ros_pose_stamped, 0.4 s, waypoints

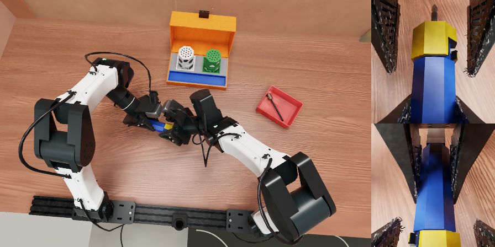R 275 68 98, 5 82 -57, 93 -24 -27, 64. L 283 109 94, -36 -65 -67, -93 24 27, 32. Camera 56 -8 814, 32 2 -95, 7 -100 1
right_pose: {position: {x: 0.2753, y: 0.0681, z: 0.0976}, orientation: {x: -0.735, y: -0.493, z: -0.283, w: 0.370}}
right_gripper: {position: 0.0638}
left_pose: {position: {x: 0.2827, y: 0.1089, z: 0.0938}, orientation: {x: 0.600, y: -0.691, z: 0.137, w: 0.379}}
left_gripper: {position: 0.0320}

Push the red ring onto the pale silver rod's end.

right_pose: {position: {x: 0.2741, y: 0.0518, z: 0.1069}, orientation: {x: -0.736, y: -0.491, z: -0.283, w: 0.370}}
right_gripper: {position: 0.0642}
left_pose: {position: {x: 0.2848, y: 0.1157, z: 0.0924}, orientation: {x: 0.601, y: -0.697, z: 0.131, w: 0.368}}
left_gripper: {position: 0.0000}
